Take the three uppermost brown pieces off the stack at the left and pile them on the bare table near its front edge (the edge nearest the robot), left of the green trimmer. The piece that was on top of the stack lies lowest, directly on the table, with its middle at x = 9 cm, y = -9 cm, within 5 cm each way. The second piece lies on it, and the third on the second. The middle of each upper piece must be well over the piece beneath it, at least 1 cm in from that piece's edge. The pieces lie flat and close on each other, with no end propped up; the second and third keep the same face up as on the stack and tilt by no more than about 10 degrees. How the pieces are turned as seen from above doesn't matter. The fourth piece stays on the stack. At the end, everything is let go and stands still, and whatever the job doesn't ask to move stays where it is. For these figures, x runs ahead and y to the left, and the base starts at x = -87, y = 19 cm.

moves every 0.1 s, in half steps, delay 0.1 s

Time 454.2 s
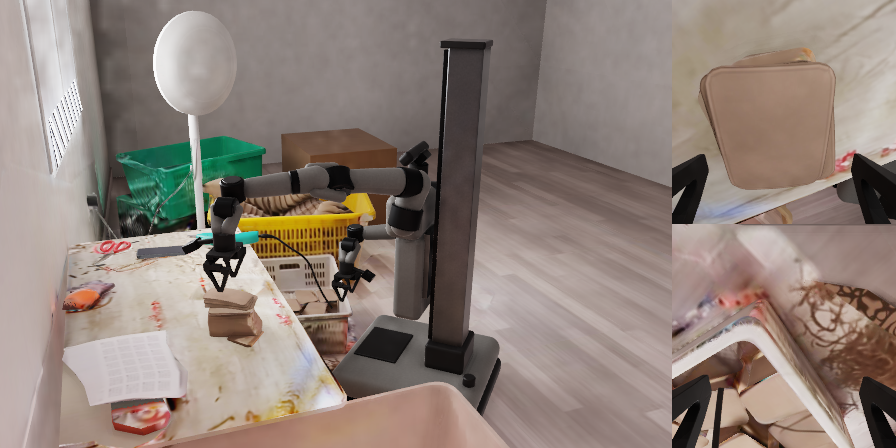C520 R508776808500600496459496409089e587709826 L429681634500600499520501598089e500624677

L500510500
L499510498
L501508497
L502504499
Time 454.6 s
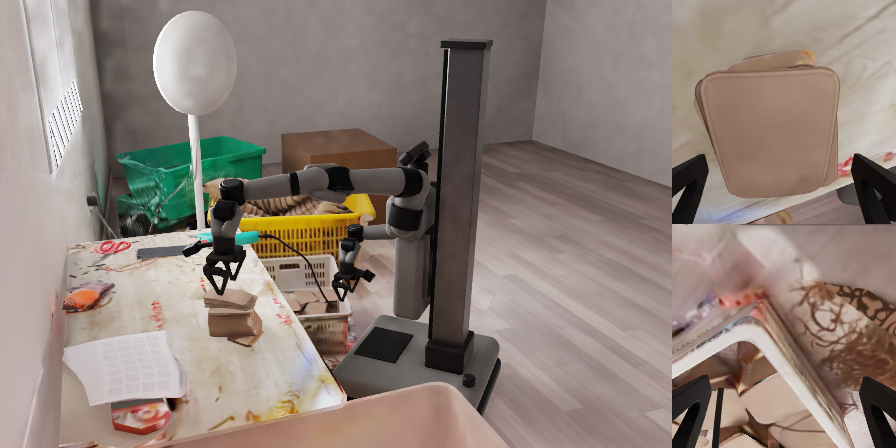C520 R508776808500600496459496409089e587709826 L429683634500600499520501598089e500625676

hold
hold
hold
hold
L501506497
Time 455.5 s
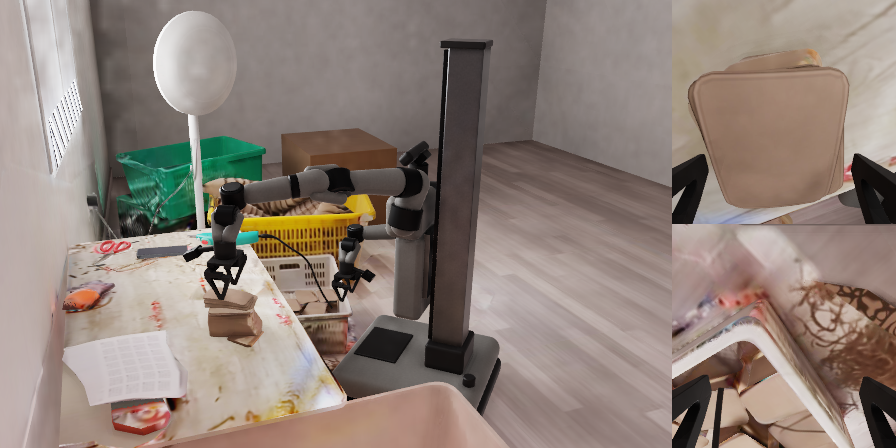C520 R508776808500600496459496409089e587709826 L430686633500600499520501598089e500625675

L502510499
L502508499
L500508500
L500510500
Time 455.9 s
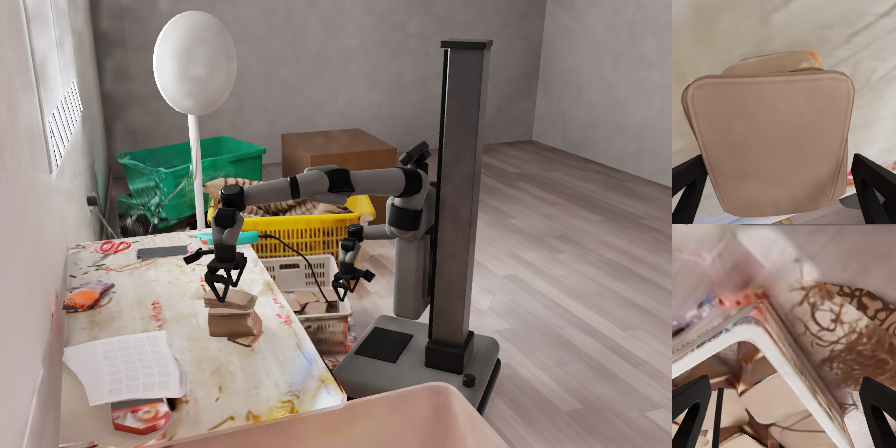C520 R508776808500600496459496409089e587709826 L430688633500600499520501598089e500625674

L500508500
L500506500
L499506498
L501504497
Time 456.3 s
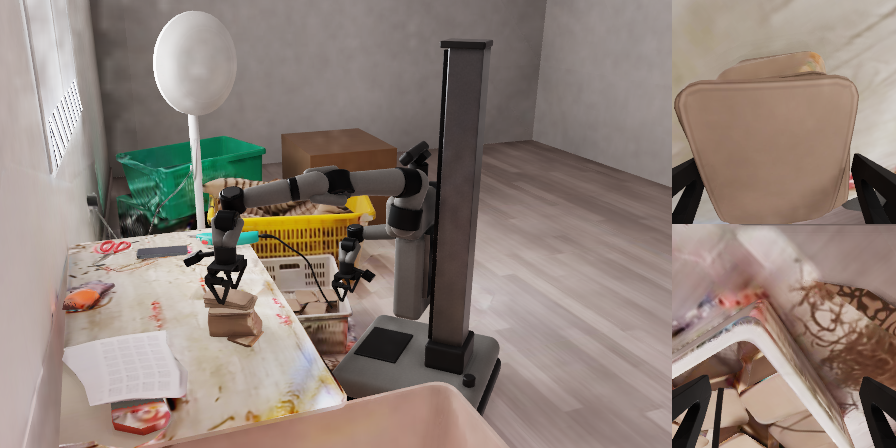C520 R508776808500600496459496409089e587709826 L430690633500600499520501598089e500626674

L502502499
hold
hold
hold
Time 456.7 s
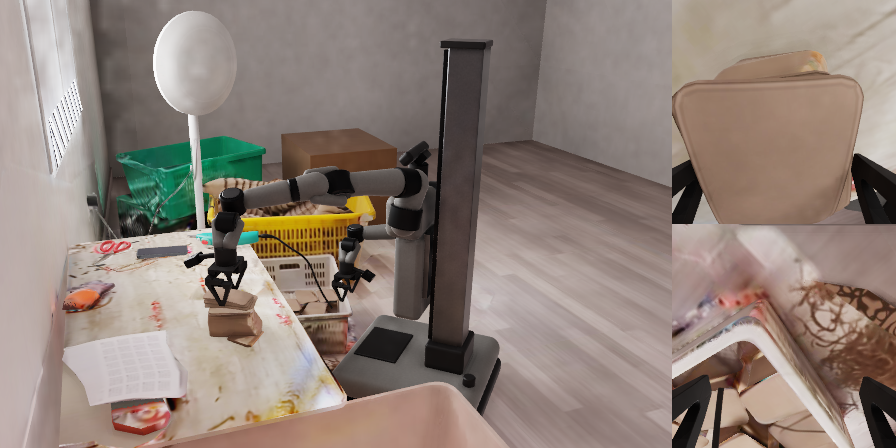C520 R508776808500600496459496409089e587709826 L430690633500600499520501598089e500626674

hold
L500498500500502500495
L500498500500502500495
L500498500500500500492
L499498498500500500492
L499498498500500500492
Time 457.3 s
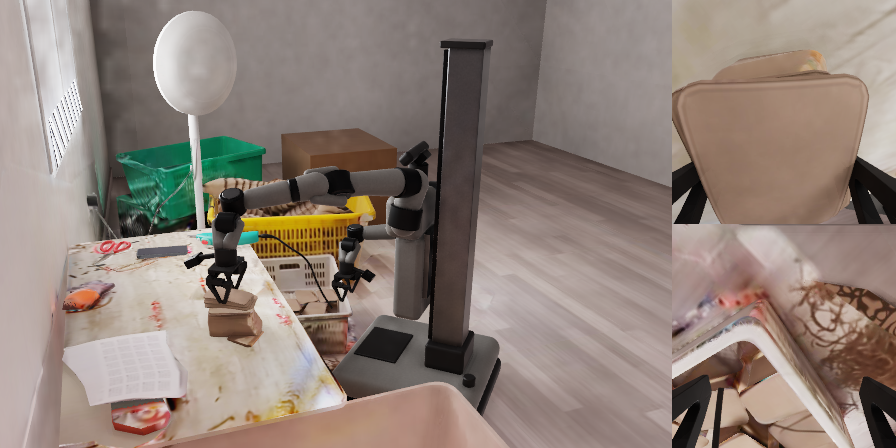C520 R508776808500600496459496409089e587709826 L430691633500600499520501598082e500626674

L498498501500500500495
L500498500500500500495
L500488500500500500506
L500480500
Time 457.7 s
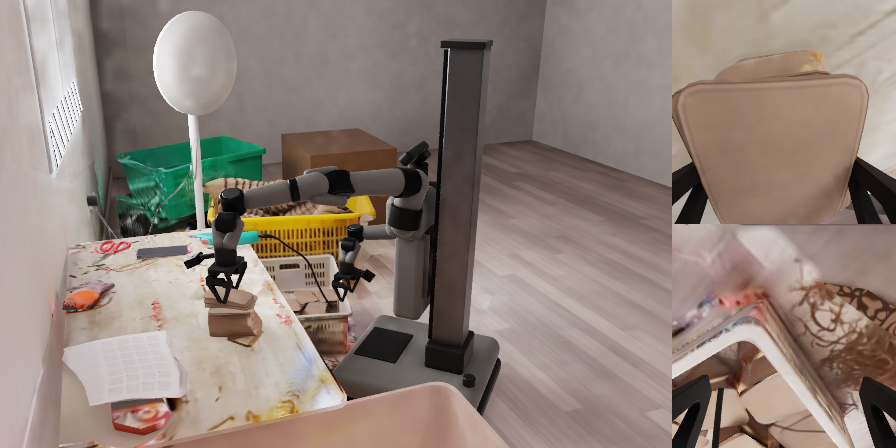C520 R508776808500600496459496409089e587709826 L430691633500600500520500598081e500626674

L499462498
L498448501
L497464503
L497486503
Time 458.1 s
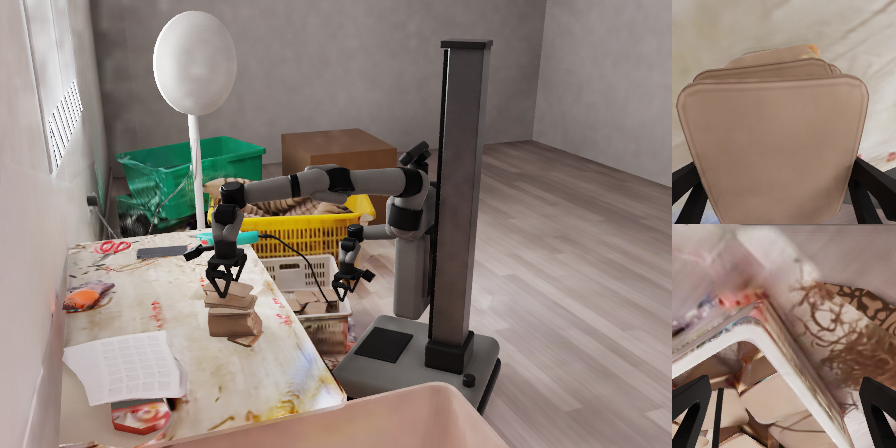C520 R508776808500600496459496409089e587709826 L430684633500600500519500598081e501625675

hold
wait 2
L497496523499510498500
L493492544500518500500
L489488564501526502500
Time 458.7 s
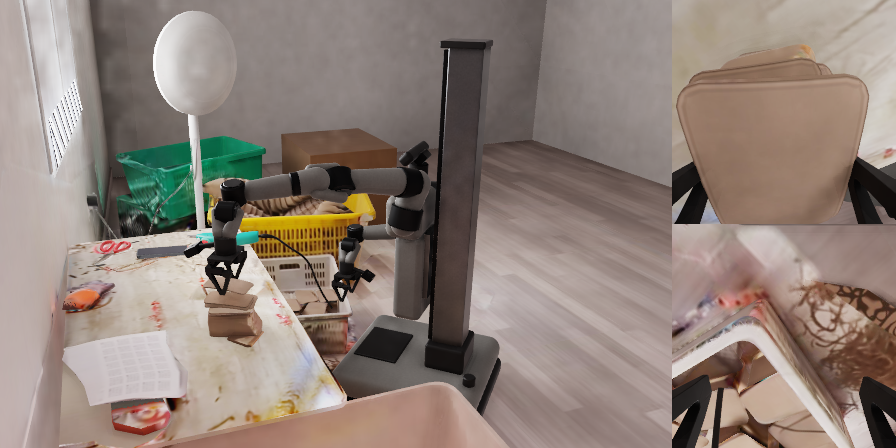C520 R508776808500600496460496409089e587709826 L430683636501600500523500597081e502624675

L487484567499528503500
L490488561499526503500
L490490561501524502500
L488492568500526500500
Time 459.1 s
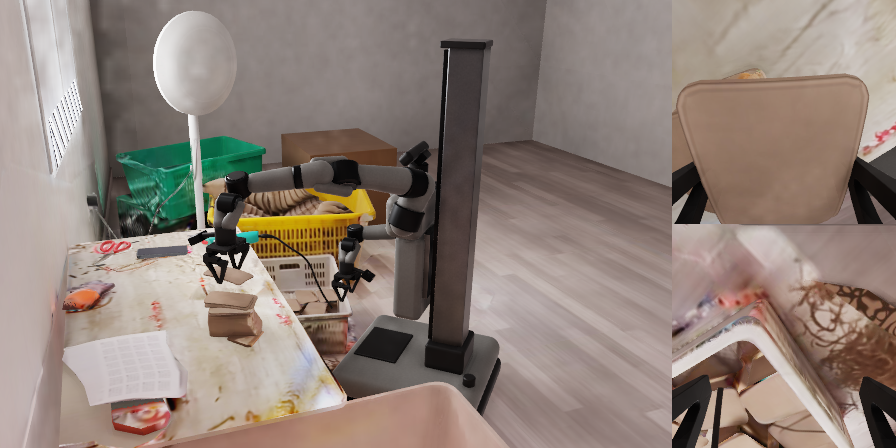C520 R508776808500600496460496409089e587709826 L428682647500600499539501592081e505619676

L487494567498526501500
L488496568498528501500e506488499
L488496568501528502500e506490499
L490498561501526502500
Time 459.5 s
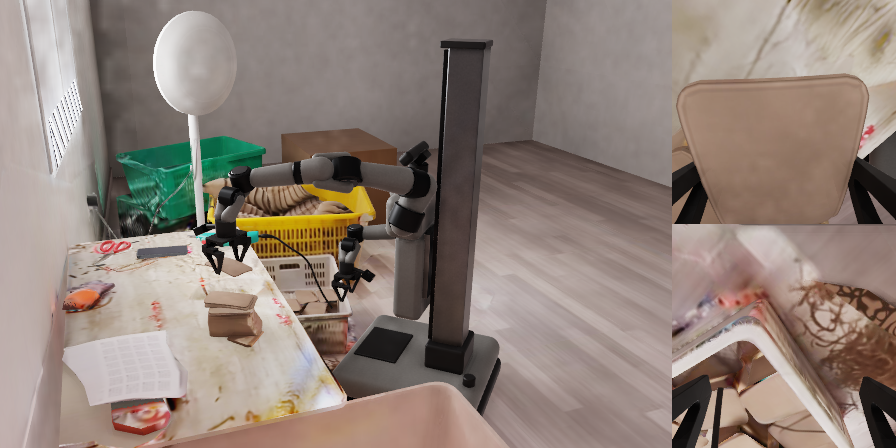C520 R508776808500600496460496409089e587709826 L426682661501600499556500583081e507617677

L491500559500524500500
L488498568498526501500
L487500571501528502500
L487500571501528502500
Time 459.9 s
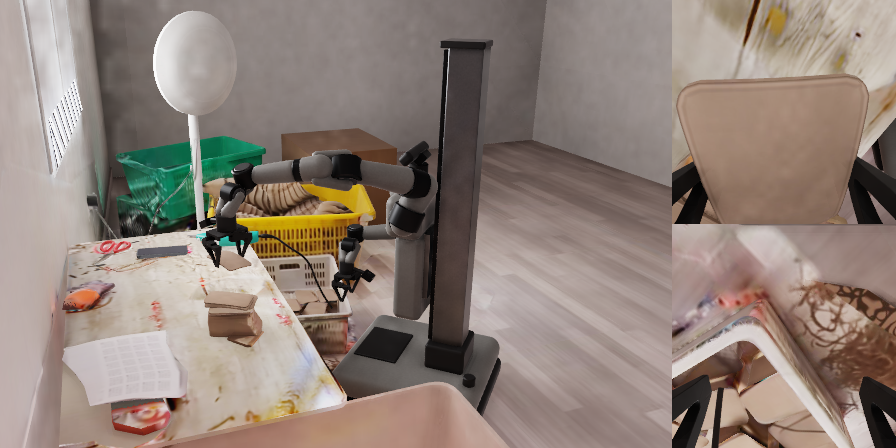C520 R508776808500600496460496409089e587709826 L424683675501600500572500570081e506616679

L486500569499528503500
L487500565499526503500
L487500571501528502500
L488504568498528501500
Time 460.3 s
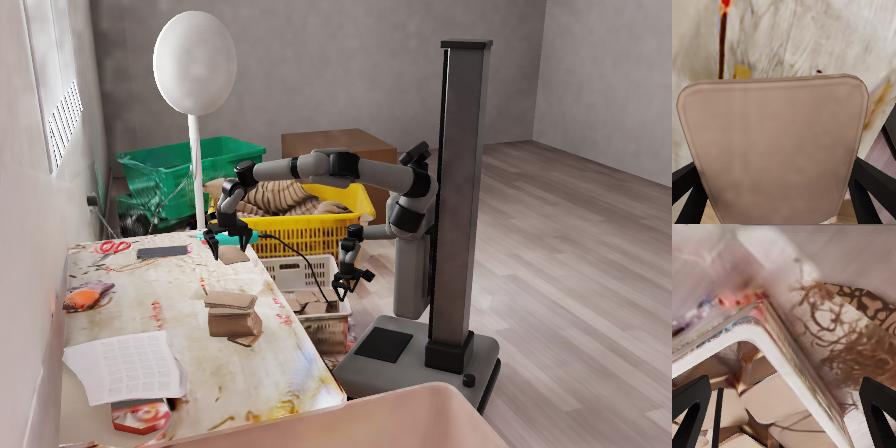C520 R508776808500600496460496409089e587709826 L422684689500600500584500555081e505616683

L490506568498526501500
L491510569500528500500
L489510570500528500500
L489510566500526500500
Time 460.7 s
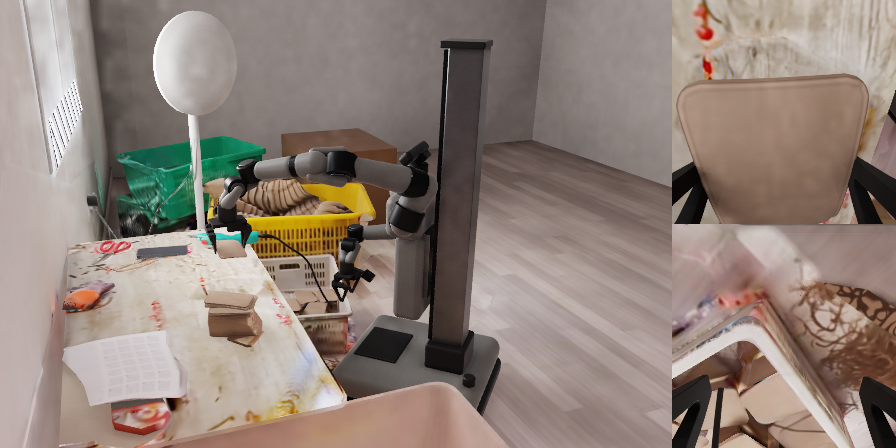C520 R508776808500600496460496409089e587709826 L420686702500600500593501538081e503616687

L491512569500528500500e482510514
L491514569500528500500e480512515
L493516564502526499500
L492520562499526498500
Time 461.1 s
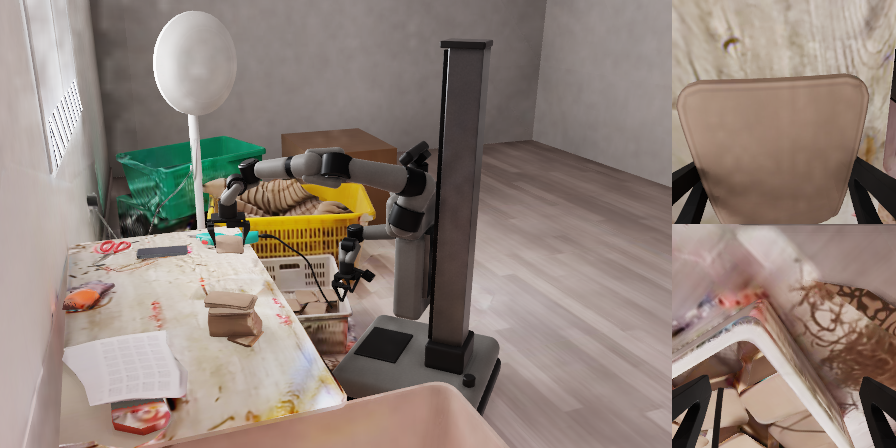C520 R508776808500600496460496409089e587709826 L417688716499600500598501518081e500618691

L489518566500528500500
L491518565500526500500
L491526560500524500500
L490530561500526500500
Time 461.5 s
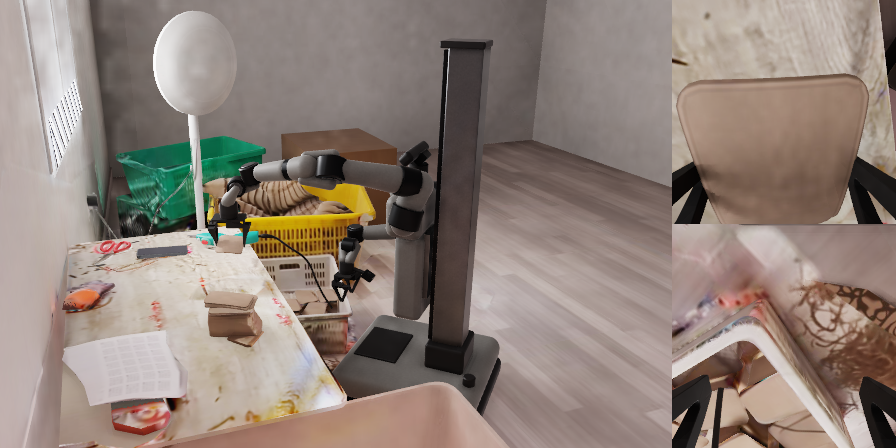C520 R508776808500600496460496409089e587709826 L416693729500600500600500500081e496621696

L491530559500526500500
L493538549500524500500
L492542536501522502500
L492540527501518502500
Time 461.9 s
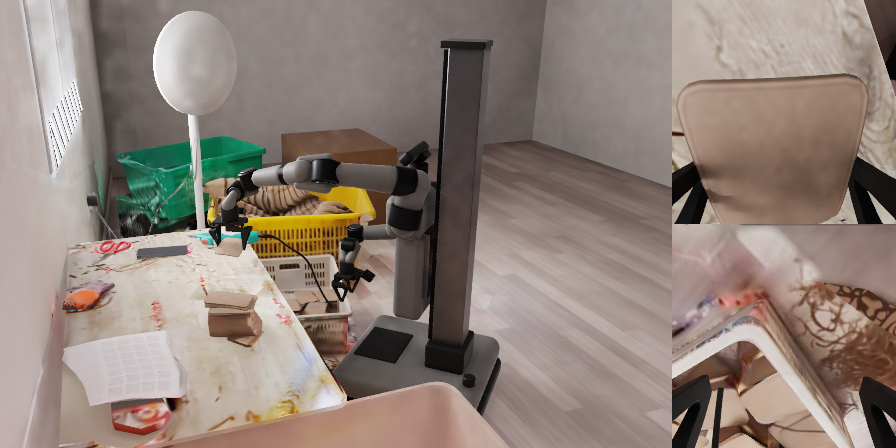C520 R508776808500600496460496409089e587709826 L415701739500600499598500481081e492625701

L493530523501514502500
L494522516501510502500
L495518509501508502500
L495516504501506502500
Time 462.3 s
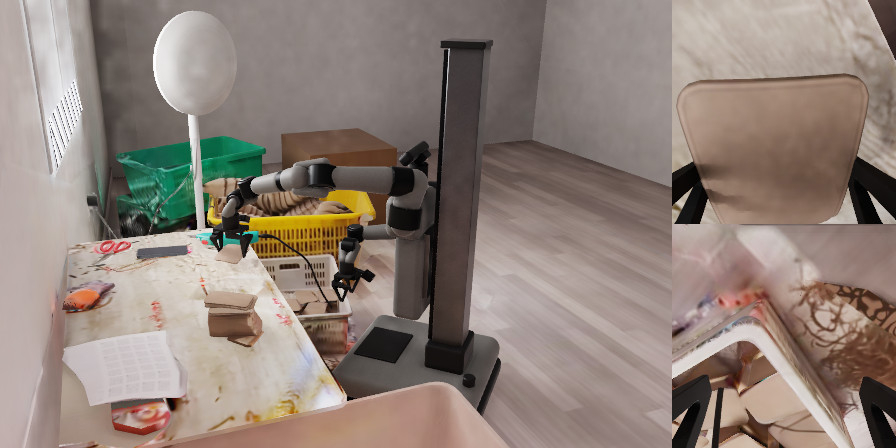C520 R508776808500600496460496409089e587709826 L414707743500600499596500472081e490629703

L494512502501504502500
L494508502501504502500
L496506502
L496506502
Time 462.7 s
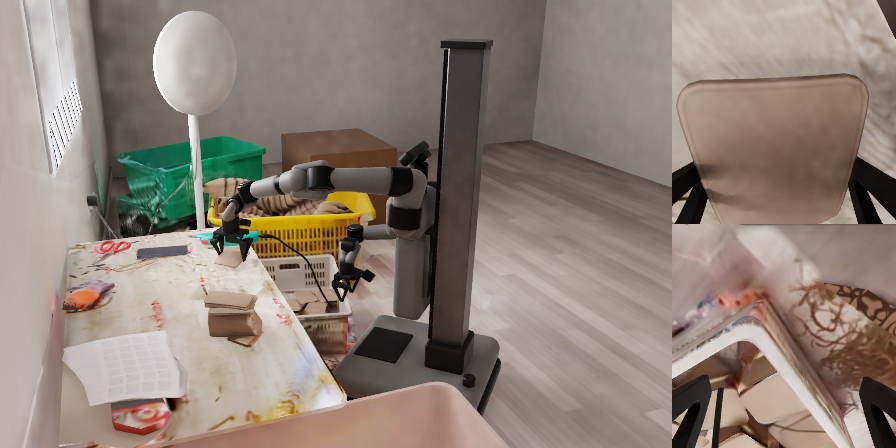C520 R508776808500600496460496409089e587709826 L414711743500600500595500469081e489630703

L496506502
L496506502
L496504502
L496500502
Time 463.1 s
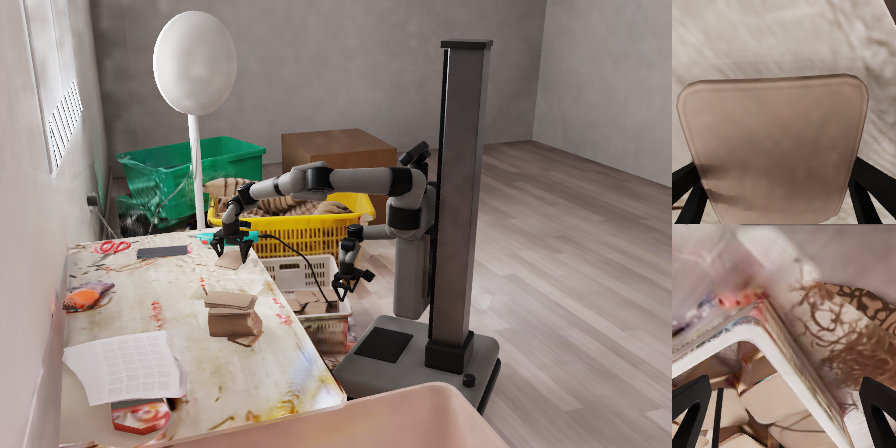C520 R508776808500600496460496409089e587709826 L414712743500600500595500469081e489631703

L496498500501502502514
L496496502501502502509
L496496500501500502506
L496496500
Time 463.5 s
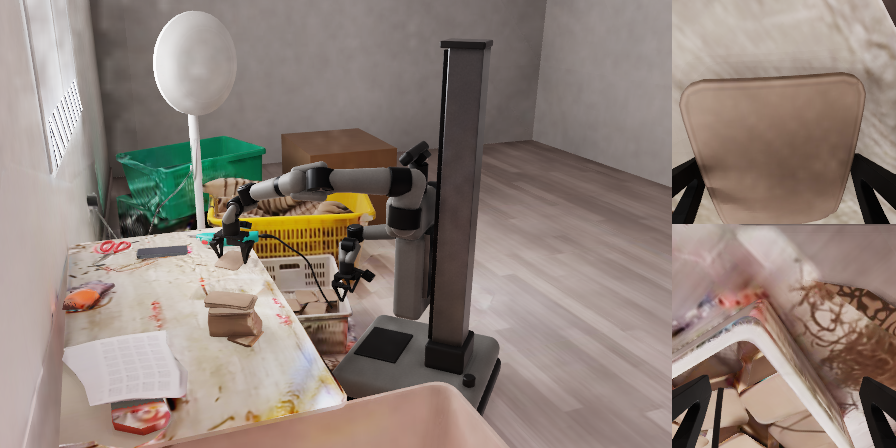C520 R508776808500600496460496409089e587709826 L414713744500600500595500467089e489631703

L495496498
L497498497
hold
hold
hold
